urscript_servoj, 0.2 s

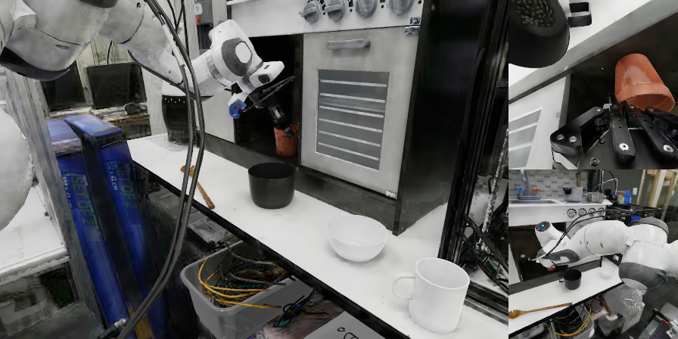R joints 51 57 -44 -72 12 135 60, 796 235 154, 43 -31 -85, 64 77 5, 7. Camera 64 -333 395, 67 65 -36, 69 -72 -3
servoj([0.8923, 1.0017, -0.7740, -1.2495, 0.2044, 2.3577, 1.0479])
rq_move(236)

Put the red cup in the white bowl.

servoj([0.8874, 1.0072, -0.7703, -1.2427, 0.2092, 2.3615, 1.0497])
rq_move(255)
